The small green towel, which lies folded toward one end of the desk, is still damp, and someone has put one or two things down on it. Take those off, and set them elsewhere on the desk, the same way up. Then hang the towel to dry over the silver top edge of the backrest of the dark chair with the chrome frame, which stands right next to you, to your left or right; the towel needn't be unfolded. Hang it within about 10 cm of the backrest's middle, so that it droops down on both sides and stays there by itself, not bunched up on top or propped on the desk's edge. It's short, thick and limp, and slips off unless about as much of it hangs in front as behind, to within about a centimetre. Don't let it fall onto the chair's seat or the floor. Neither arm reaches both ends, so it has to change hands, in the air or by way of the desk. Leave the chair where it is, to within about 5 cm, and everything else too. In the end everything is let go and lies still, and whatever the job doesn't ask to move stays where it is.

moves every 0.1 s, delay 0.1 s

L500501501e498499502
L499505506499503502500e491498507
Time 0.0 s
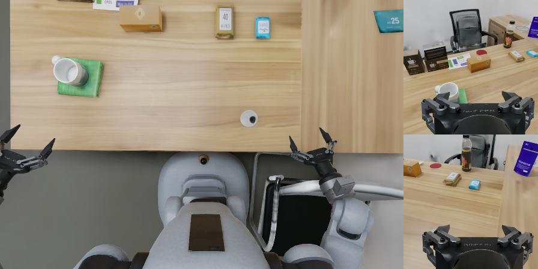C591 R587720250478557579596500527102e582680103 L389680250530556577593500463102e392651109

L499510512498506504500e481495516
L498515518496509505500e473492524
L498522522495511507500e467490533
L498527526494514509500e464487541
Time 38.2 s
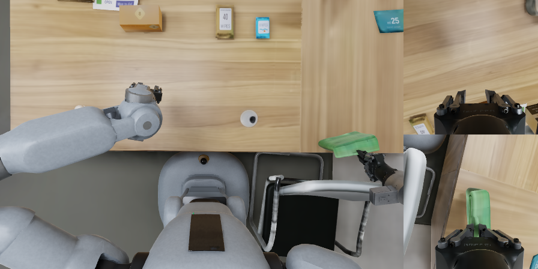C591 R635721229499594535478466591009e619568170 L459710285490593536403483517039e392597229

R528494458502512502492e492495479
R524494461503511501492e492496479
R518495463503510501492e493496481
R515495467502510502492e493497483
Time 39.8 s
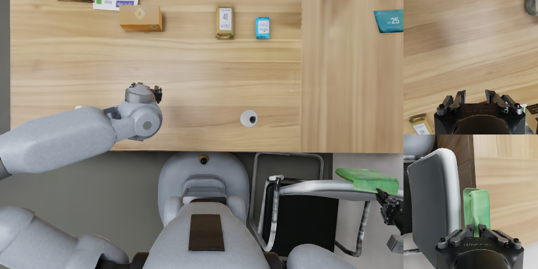C591 R648717199504591542508458590009e613565154 L459710285490593536403483517039e392597229

hold
hold
hold
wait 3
R500511490
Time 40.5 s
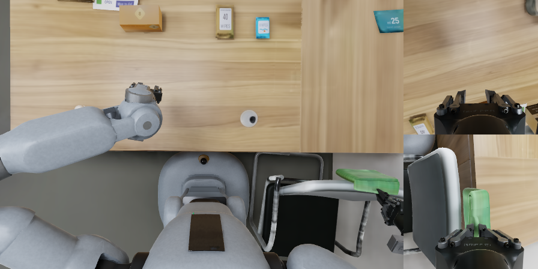C591 R648717199504591542508458590009e614566154 L459710285490593536403483517039e392597229

R499522480
R496526477
R496525477
R497525476501500501492
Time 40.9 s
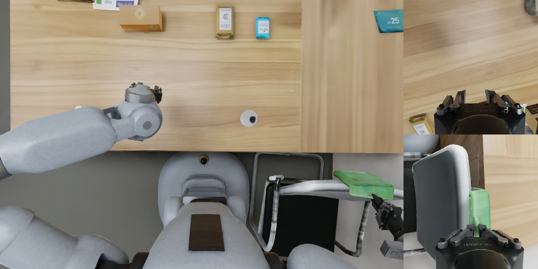C591 R648724192504591542507458590009e618570153 L459710285490593536403483517039e392597229

R497524477
R498516485
R498513489
R498513489
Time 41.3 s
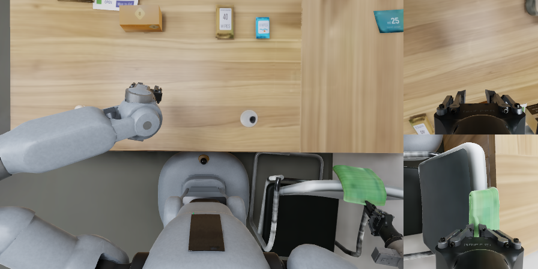C591 R648732185504590543508457590009e624575153 L459710285490593536403483517039e392597229

R497513488
R498510491
R498509493
R498507494
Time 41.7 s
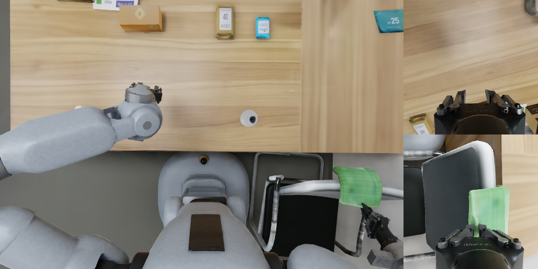C591 R647736181504590543508457590009e626579153 L459710285490593536403483517039e392597229

R498506494
R498506494
R498507495
R498507495
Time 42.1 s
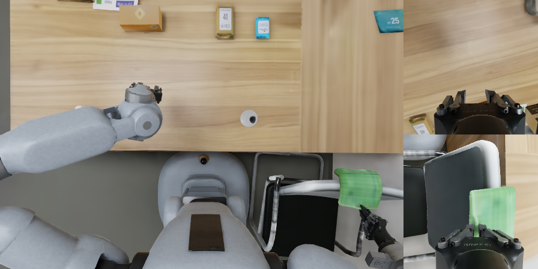C591 R647738179504590543508457590009e628580153 L459710285490593536403483517039e392597229

R498504497
R498502498
R499502500
hold
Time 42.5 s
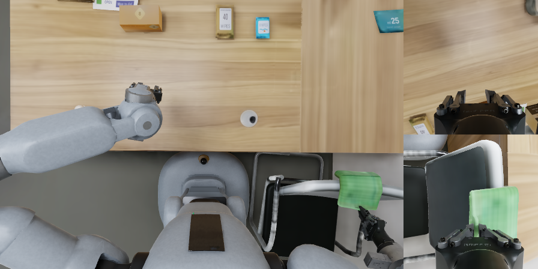C591 R647739178504590543508457590009e628582153 L459710285490593536403483517039e392597229

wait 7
R500500501
R500500503
R500499503500500500532
R500499501500500500532
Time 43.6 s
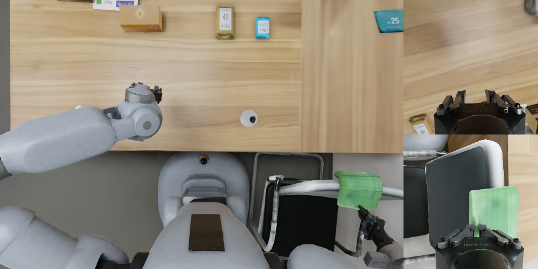C591 R647739178504590543508457590011e629582153 L459710285490593536403483517039e392597229

R499500500500500500526
R499500500500500500508
hold
hold
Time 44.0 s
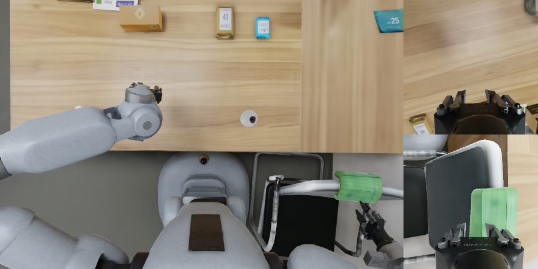C591 R647739179504590543508457590039e629582153 L459710285490593536403483517039e392597229

hold
hold
hold
hold
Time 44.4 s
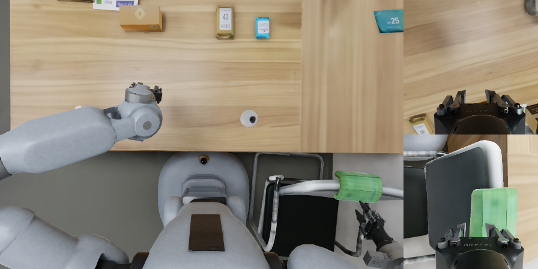C591 R647740179504590543508457590039e629582153 L459710285490593536403483517039e392597229

hold
hold
R500485494
R500470487
R501462484
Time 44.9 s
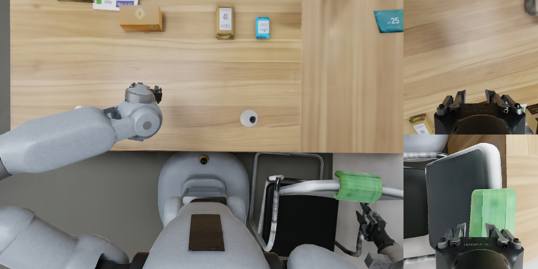C591 R646734177503590543507457590039e625577153 L459710285490593536403483517039e392597229

R500463484
R500463484
R500463483
R500463483
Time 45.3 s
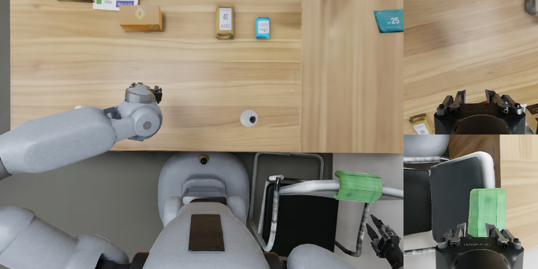C591 R646720171503590543507457590039e616567153 L459710285490593536403483517039e392597229

R501464484
R501479490
R502493496
hold
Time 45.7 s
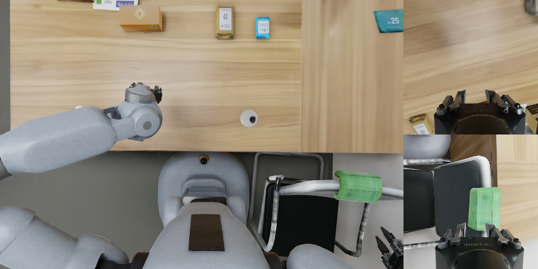C591 R646709166504590543508457590039e607560154 L459710285490593536403483517039e392597229

hold
hold
hold
hold
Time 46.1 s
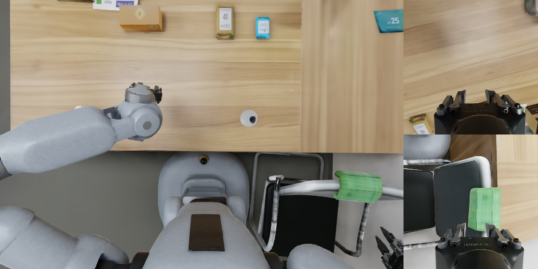C591 R646709166504590543508457590039e607560154 L459710285490593536403483517039e392597229

hold
hold
hold
hold
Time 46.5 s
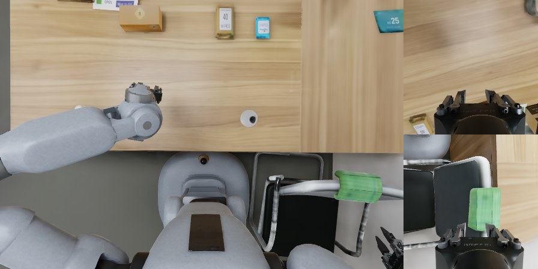C591 R646709166504590543508457590039e607560154 L459710285490593536403483517040e392597229

hold
hold
hold
hold
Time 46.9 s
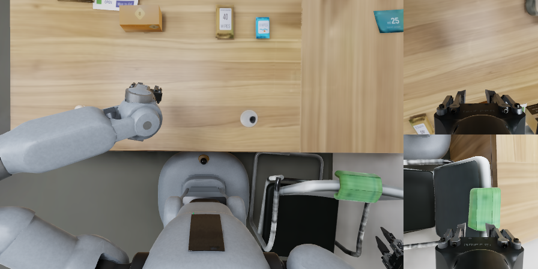C591 R646709166504590543508457590039e607560154 L459710285490593536403483517040e392597229

done
